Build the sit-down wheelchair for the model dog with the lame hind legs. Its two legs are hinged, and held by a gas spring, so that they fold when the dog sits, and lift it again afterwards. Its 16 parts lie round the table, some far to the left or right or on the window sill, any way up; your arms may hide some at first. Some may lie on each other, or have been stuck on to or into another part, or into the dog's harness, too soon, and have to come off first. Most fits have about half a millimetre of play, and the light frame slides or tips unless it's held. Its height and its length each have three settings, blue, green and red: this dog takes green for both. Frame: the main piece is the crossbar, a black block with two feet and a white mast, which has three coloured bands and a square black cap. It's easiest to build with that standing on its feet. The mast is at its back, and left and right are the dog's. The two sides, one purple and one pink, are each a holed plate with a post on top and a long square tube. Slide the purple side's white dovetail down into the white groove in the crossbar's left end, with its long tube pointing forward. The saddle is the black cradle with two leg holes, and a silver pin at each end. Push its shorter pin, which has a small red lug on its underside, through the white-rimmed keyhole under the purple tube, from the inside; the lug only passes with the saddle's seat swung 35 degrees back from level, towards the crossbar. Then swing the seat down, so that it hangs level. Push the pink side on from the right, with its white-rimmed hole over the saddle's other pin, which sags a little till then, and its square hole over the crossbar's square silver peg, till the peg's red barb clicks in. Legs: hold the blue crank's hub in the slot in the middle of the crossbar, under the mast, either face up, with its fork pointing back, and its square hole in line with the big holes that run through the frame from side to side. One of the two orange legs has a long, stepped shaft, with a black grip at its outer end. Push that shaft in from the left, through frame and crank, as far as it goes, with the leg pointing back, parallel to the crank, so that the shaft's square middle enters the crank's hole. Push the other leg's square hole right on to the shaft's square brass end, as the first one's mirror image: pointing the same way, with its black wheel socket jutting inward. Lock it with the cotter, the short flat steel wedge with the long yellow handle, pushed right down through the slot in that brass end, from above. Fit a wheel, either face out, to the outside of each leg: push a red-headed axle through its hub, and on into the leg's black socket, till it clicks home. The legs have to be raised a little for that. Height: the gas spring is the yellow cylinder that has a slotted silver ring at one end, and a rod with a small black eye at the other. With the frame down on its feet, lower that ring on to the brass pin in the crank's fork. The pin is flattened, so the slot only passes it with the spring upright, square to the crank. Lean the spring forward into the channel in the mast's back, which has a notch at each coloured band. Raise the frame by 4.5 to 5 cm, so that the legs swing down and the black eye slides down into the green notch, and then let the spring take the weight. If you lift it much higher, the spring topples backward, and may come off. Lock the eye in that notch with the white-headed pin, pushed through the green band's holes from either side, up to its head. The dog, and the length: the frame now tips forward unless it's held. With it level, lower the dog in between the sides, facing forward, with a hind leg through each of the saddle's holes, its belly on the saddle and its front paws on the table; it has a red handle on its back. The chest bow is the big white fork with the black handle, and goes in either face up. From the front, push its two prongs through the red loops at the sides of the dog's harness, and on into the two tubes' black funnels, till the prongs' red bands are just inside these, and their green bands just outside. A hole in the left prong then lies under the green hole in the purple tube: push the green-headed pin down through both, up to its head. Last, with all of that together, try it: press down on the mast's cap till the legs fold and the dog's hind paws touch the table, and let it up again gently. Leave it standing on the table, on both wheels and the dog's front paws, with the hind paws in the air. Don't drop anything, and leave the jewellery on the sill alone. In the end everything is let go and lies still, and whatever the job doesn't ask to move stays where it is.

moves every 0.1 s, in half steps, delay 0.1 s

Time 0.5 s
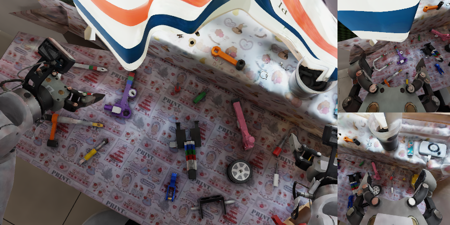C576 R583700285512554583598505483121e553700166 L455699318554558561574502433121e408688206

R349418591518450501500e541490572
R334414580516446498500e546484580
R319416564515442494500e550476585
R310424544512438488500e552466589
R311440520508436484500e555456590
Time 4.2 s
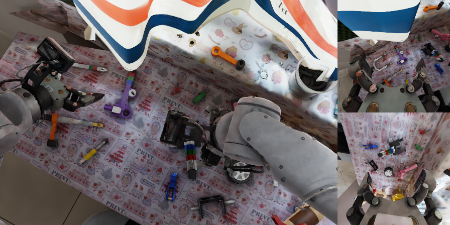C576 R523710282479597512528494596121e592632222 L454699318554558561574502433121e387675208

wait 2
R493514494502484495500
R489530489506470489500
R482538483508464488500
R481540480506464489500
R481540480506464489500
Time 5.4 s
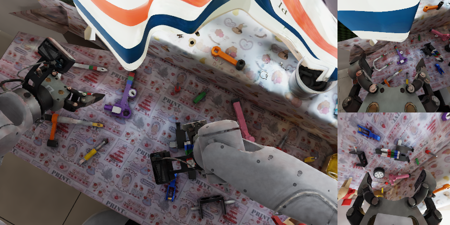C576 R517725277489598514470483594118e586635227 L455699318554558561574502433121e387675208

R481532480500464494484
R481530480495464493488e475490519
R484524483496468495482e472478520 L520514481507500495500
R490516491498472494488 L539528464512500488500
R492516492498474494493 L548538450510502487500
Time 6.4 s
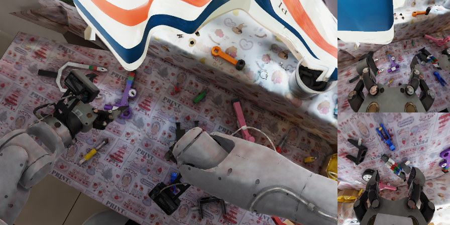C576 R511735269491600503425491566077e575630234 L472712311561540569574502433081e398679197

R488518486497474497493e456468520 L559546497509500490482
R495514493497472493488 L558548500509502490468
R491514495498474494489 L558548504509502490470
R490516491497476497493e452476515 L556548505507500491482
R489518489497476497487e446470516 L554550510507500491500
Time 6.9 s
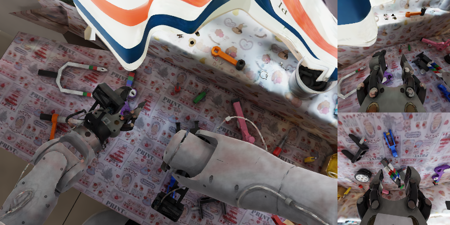C576 R507740265491600496412494548059e566627237 L486724311564528572574502433034e406685200

R496514495500472494488 L552550515508500492500
R492514492498476494493 L545548516506500493500
R494510496498486496500 L532528510
R492508497499488498488 L524524510
R494508496499486498488 L522522512503500497500
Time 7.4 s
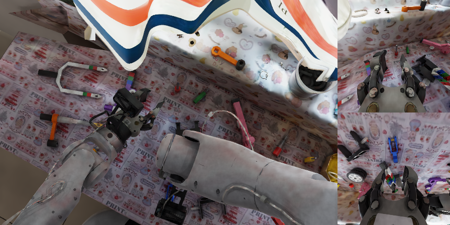C576 R506742264496600494405498531044e558624239 L495733315565522573574501433034e414691206

R494508496499488498493e477496503 L522524512
R495506498499490498500 L519520509502500499500
R497504499499492498500 L516514508
R497504499500494500500 L513512505501500497500
R498504501500494500500 L510508504
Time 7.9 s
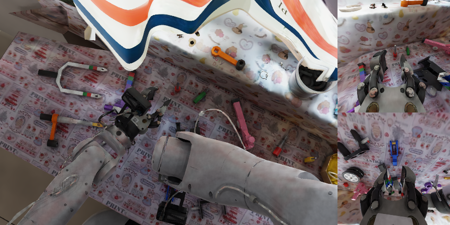C576 R505744262497600492403499523037e554623240 L499738317566519573574501433034e418693210

R498504501 L510510504
R496502502501496497500 L510508504
R497502499499494498500 L509508505502500499500
R497504497e503510501 L508506503
Re506510500 L504504500
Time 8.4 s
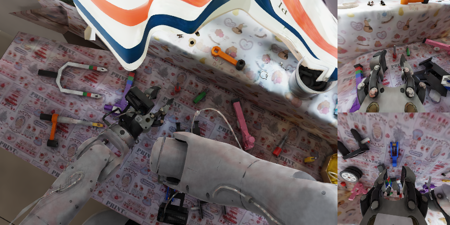C576 R505744262498600492402500520037e553623240 L501740318566518573574501433034e420694212

R496502500
hold
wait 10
R500504500 L504502505500502500500
R500508500 L508502508502504499500
R499512498 L508502510502506499500
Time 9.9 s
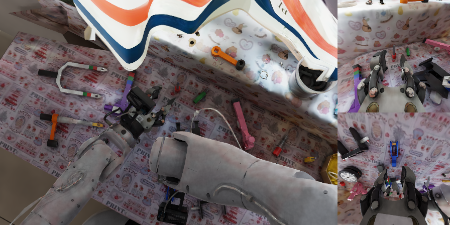C576 R505745262498600492402500520037e554625240 L502740319567517572573501432034e420694214

R499514498 L506504510500506500500
R499512498 L506502508
R500512500 L506502508500504500500
R500512500 L508504508
R499514498e506516500 L506504510500504500500
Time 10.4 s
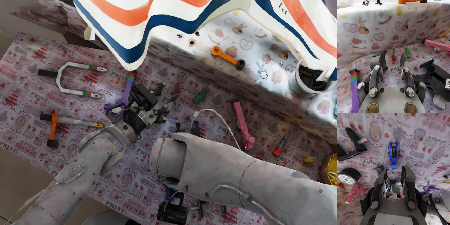C576 R505748262498600492402500520037e553627240 L504741321569517570571501430034e421695217

R499512498e508516499 L508502508
R497512499 L506502508
R500512500 L508504508
R501512497 L510504509
R499508498 L507502506
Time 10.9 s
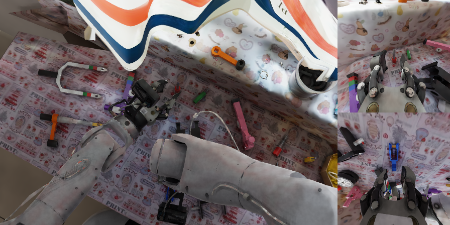C576 R505751262498600492402500520037e554631240 L506741323570517569570501429034e422695220

R500508500 L507500506
R500512500 L507502506
R501514497 L509502507
R498508496 L506504504
R499508498 L507504506
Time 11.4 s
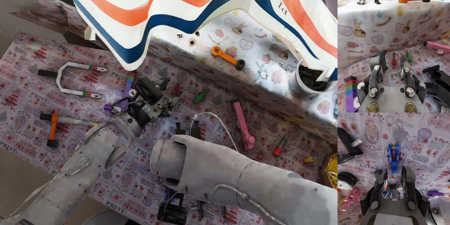C576 R505753262498600492402500520037e553632240 L507741324570517569570501428034e424696221

R500512500e506514498 L508504508
R499514498e507516497 L510502509
R498508496 L506502504
R499502498501500502463 L503502501500502500466
R500500500503500501463 L500502500501502502466
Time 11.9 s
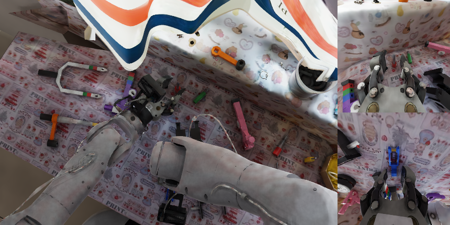C576 R505755262498600492402500519024e554635240 L509742325571517569570501428021e425696223

R499500498500500500477 L500500500501500502479
R499500498500500500487 L500500500500500500494
R500500500500500500487 L500500500500500500494
R499500498500500500487 L500500500500500500494
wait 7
R500470500 L500470500
R500440500 L500440500
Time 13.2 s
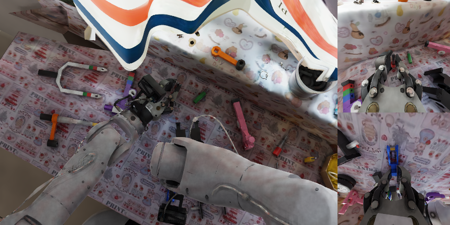C576 R505754261498600492402500520014e555634240 L509741325571517569570501428006e425696223

R501454508 L499450503
R503484507 L496482502
hold
hold
R502498504
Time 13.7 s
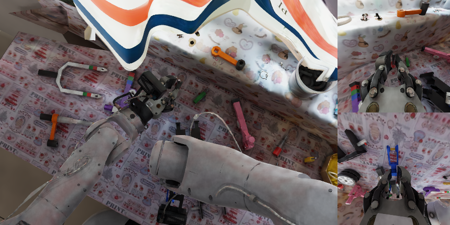C576 R505748261498600492402499519014e556629240 L509735325571517569570501428006e423695221

R502498504
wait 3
L503492503e496500506
L512470508505502496494e484498519
L526440511511504491494e470494538
L534418508514506488494e456488555
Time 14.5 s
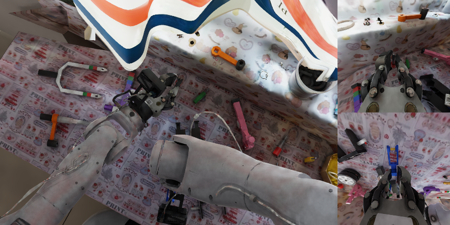C576 R505748262498600492402499519014e556629240 L510731327571514569570501428006e420695224

L537414495512508488494e443480567
L534428482508508492494e434470577
L524452469502508495495e430458581
L505482459494508502494e430446581
L480514456487504510495e430436577
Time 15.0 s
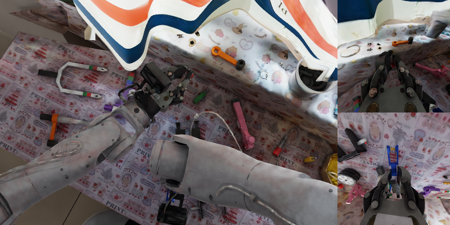C576 R505748262498600493402499519014e556629240 L515714325574505568568499426006e405687241

L456538457483498518495e435430568
L434558460481494523495e441428557
L419564466482492525495e450430547
L414560475485490526495e459436537
L425546481489492520495e471450523
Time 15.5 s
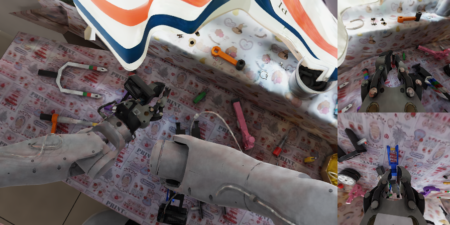C576 R505748262498600493402499519014e556629240 L499727317566529570573499432006e390671255

L454526489494496511495e483470511
L482510494498498505495e493488505
hold
hold
hold
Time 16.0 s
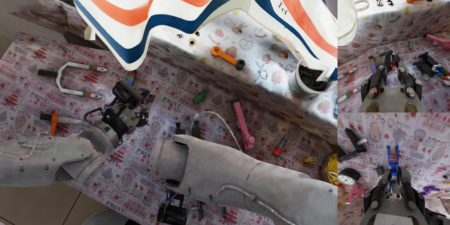C576 R505748262498600493402499519014e557629240 L491731314561536570575501434006e386665259

hold
R516476507 L508494494493504509495
R532452515 L515490489488506518495
R540440523503502501490 L522480491488506518495
R550460527503504501490 L521484487486506519495
R561480531e520462490 L518484486486508519495
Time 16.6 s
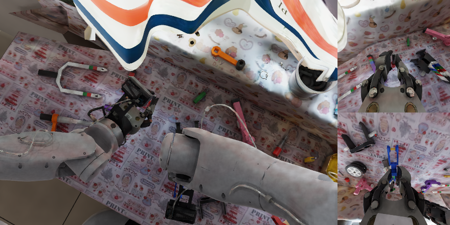C576 R512738265497600493402498520014e561621238 L494731312557553563572505431006e387661263

R567490531502504499490e516470491 L517484489488508518495
R570496534 L512488486488508518495
R569504532503504501490 L508492482488506518495
R567508531 L503494481488506518495
R555532523500506500490 L500498478486508519495
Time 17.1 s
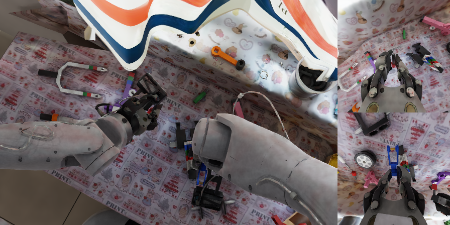C576 R528738273496600494402497522013e566619237 L495729307549570552567508426006e389658268

R541554515 L498500475484508519495
R528560504 L495500478488506518495
R515560500 L497500473485508521495
R506562498 L494504466480510525495
R500542494 L496502465478510526495
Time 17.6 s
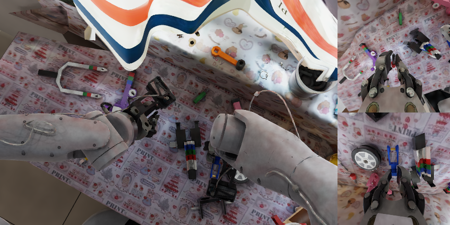C576 R535750277496600495403498524013e567625237 L493731300537584538561509421006e392657273

R497516493 L494504464479510528495
R497504497 L493504468479510528495
R497502499 L493506468479510528495
R497502497 L489510468479510528495
R498502496 L485516463479510528495
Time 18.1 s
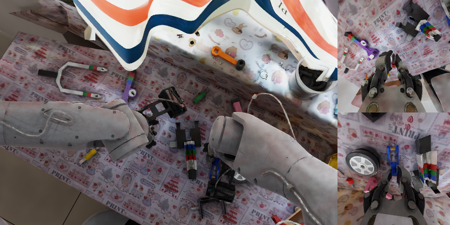C576 R535753276496600495403498524013e566629237 L489733289513598514550506414006e402658279

R498502496e509508496 L475530461481510527495
R498504496e509508496 L468540459482508525495
R496504495 L472534468486506519495e525488518
R496504495 L476534473489504515495e524482521
R497502497 L473536481492504516495
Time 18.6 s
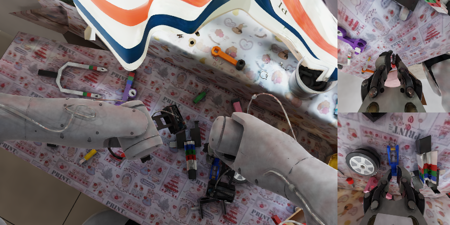C576 R535753276496600495403498524013e567630237 L482741280494600500543502410006e409658283

R498502496 L474536478491504515495
R498502496 L479528481492504512495
R498502496 L485520485494502507495e514486514
R498502496 L494520492e516480517
R498502496 L495518504
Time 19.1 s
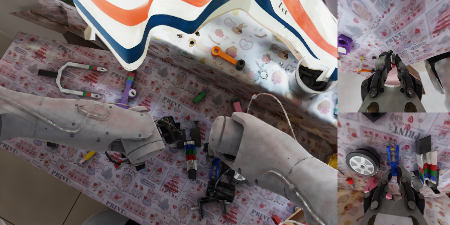C576 R535753276496600495403498524013e567630237 L478747275486599493541500409006e413657285

L496518502501502502495
L497516499
L499516498e515492509
L499514498499500503495e516488513
L497512503
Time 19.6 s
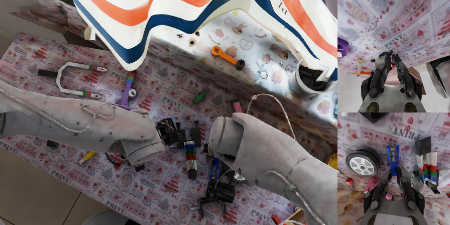C576 R534753276496600494403498524013e567630237 L477751274485599493540500409006e415656286

L501512502
L500510500
L500506500
Re507506497 Le507492506
Re507506497 Le507492506
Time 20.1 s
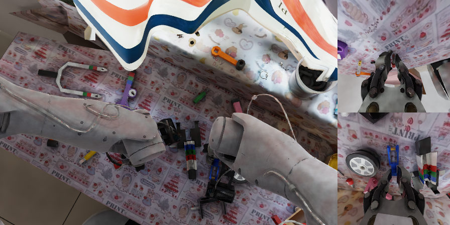C576 R534753276496600495403498524013e567630237 L477753274484599493541500409006e416656287

hold
hold
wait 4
R500504500 L500504500
R500510500 L500508500
R499512503 L499510498
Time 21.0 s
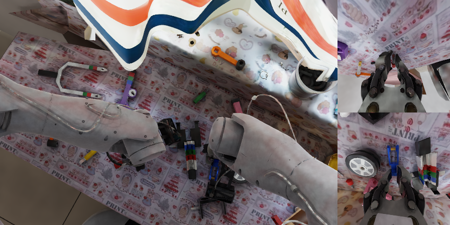C576 R534754275496600494403497524013e568631237 L477753275484599494541501409006e417655288

R501512502 L497510497
R500506500 L497506499
Le506492504
Le507492506
hold
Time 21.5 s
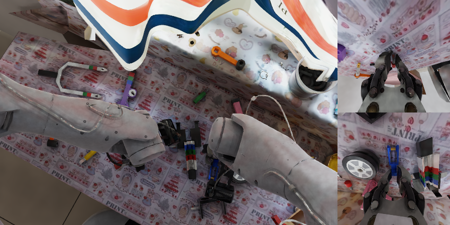C576 R534755276496600494403497524013e568632237 L477755275484599494540500409006e418655288

hold
hold
hold
L500500500500500500516
L500500500500500500516
L500500500500500500512
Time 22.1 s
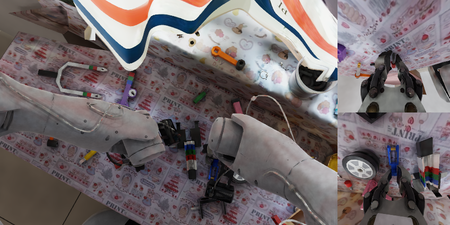C576 R534755276496600494403497524013e568632237 L477755275484599494540501409019e418654288

hold
L505474502
L508450503
L504448505495496498500
L494460502491490499500e486468508
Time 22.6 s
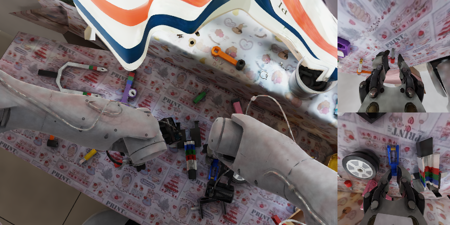C576 R534755276496600494403497524013e568632237 L478749275484598492541500409020e417652289

L480480499486480502500e477476503
L473494498479474502500
L464502497477470501500
L465504499477470501500
L465504499477470501500
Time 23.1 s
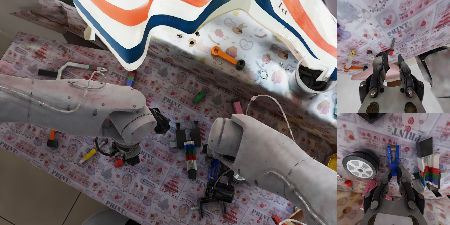C576 R534755276496600494403497524013e568632237 L472745274487595472559485420020e410648288

L468504500479468502500
L473502503482468503500
L478500505484468502500e477490492
L482498509486466502500e480488493
L481498512488466503500
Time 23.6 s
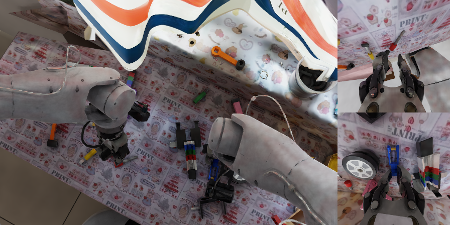C576 R534755276496600494403497524013e568632237 L466745273498588452581473447020e403648285

L489498515491464504500
L493498516491462504500
L495496519493462505500
L491496521493464505500
L492496523495464504500
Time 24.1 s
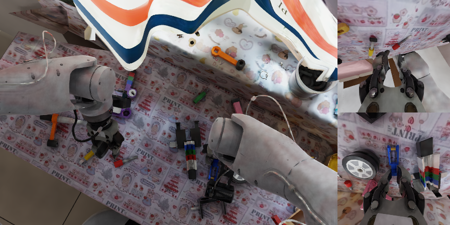C576 R534755276496600494403497524013e568632237 L464744277512583446594473479020e398647282

L491498525496462506500
L492498527497462508506
L491498530499464507506
L489498531500464506506
L488498533499462507500
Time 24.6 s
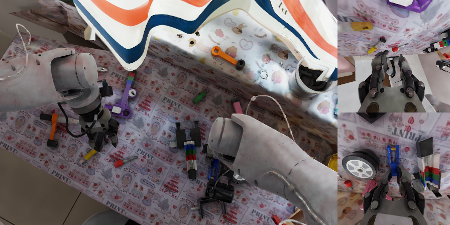C576 R534755276496600494403497524013e568632237 L463744284523583450597478509026e393646279

R500500500500500500516 L489498531499462507505
R499498498500500500516e507504497 L490500532501464508500
R499498498500500500513 L489500531501464508506
L491498530500464506500
R501476502 L490498528499464507505
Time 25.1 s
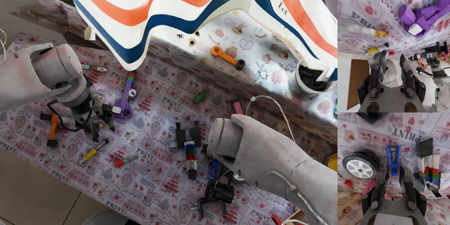C576 R534755275496600494403498524028e569631236 L460744293534586461588486545035e389645275

R502452504 L490498528499464507500
R494436507506498500500 L491498530501464508500
R486434502511494500500 L490498528499464509500
R466440490519486499500 L492498527499466509500
R456448488527482497500 L492500527501466508500
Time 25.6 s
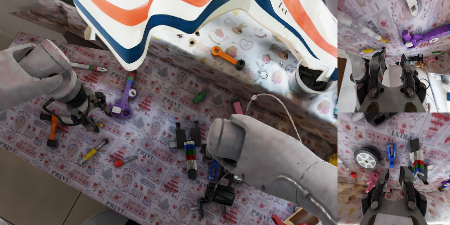C576 R532744275497600500402497520028e571624235 L458744300538588472571492570038e386644273

R466468486515488500500 L495498515500480504500e496484502
R477484486514488498510e495478498 L495498515500480506500e498484505
R477490492526484496510e494480500 L492500527502470510500
R468492481529478497514 L493500529501464508500
R469494478526478496509 L492500527499464509500
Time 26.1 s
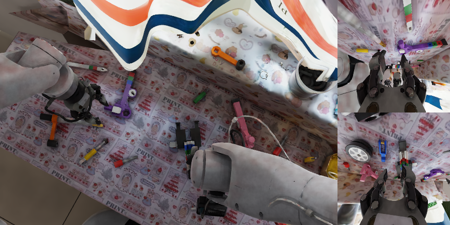C576 R522738272497597524400496503041e572618234 L456744307537591483547497588038e384642272

R483496485514488498505 L495498515500480506500
R488510486506494500505 L499498509501490502500
R491516493508494499505e480504508 L499498509501490502500
R488518488508494499500e476502510 L498498510502488504500
R492512490507494497500 L499498507501490502500
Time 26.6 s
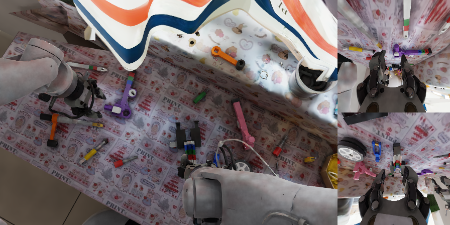C576 R519739270496594534400498496049e571619235 L455745310535593488535499594038e384641272

R492510492504494498500 L500498504500494500500
R495510493504496498500 L499500507501494502500e502490506
R494510496504496500500 L497498508501492502500e503490507
R492512492504496500500 L495498509501494502500
R495510493 L498498505501496502500
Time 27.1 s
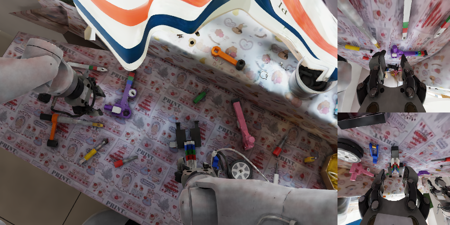C576 R517741269496592539400499492050e568621236 L455744311535593490528499596038e384640273

R498506494e487498505
Re486492504
R502498504
R503498503
R503498503
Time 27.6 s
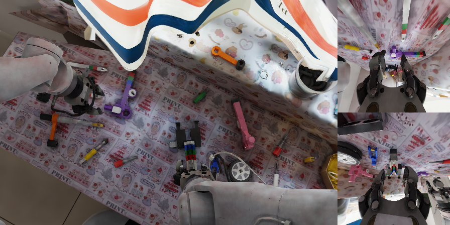C576 R517743268495592539400499491050e567621237 L454744312534594491527499596038e384640273

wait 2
R502502504 L503504501
R500508504 L504510500
R500510506 L504512498
R500512504 L501514497
R499510503 L502512499
R497510503 L502512499
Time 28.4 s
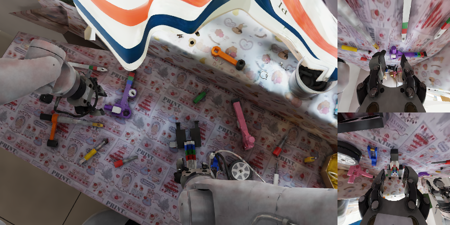C576 R517744269496592539400499491050e566622237 L456746312534594491527499596038e385641273

R497512503 L502512499
R500512504 L501514497501500502500
R499512503 L502514499
R500512504 L502514499
R497512503 L502514499
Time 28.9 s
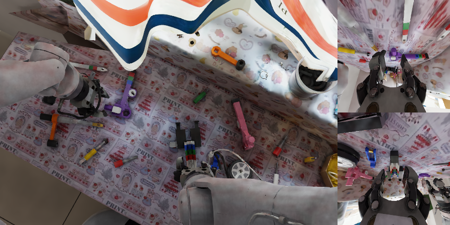C576 R517747270496592539400499491050e565624237 L457749311534594492527499596038e386643274

R498512505 L501514497
R499510503 L501510497
R499510503 L500510500
R499510503 L502512499
R497512503e506518500 L502514499
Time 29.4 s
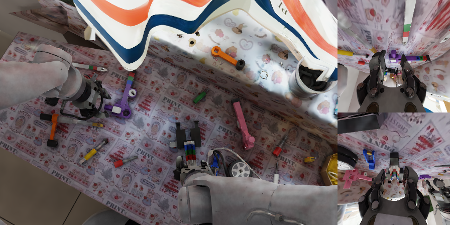C576 R517749271496592539400499491050e565626238 L458751311534594492527499596038e388644275

R499508503e508516499 L499510498
R499508503 L500510500
R500510504 L502512499
R500512504 L502514499e508498508
R498508501 L499510498e505496507
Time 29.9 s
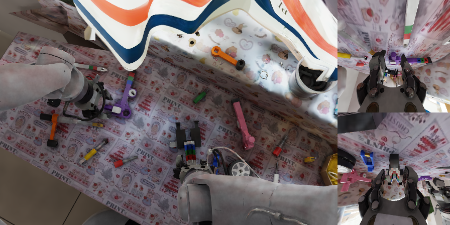C576 R517751272496592539400499491050e565629238 L459754311534594492527499596038e389645275

R498504501500498500460 L498504501500500500462
R498502501500498500460 L501500502502498499462
R500502500499500498463 L499502503500498500476
R500500500499500498473 L497502499500500500485
R500500500500500500473 L497502499500500500485
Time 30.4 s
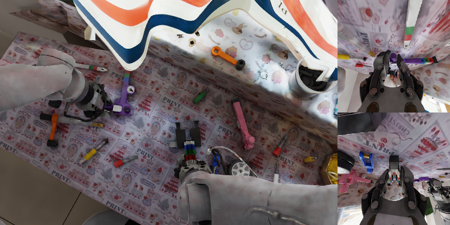C576 R517752272496592539400499490028e565629238 L459754311534594492527498596016e389645276

R500502500500500500473e506506498 L496502500500500500485
L496502500
L497502499
L497502499
L496502500
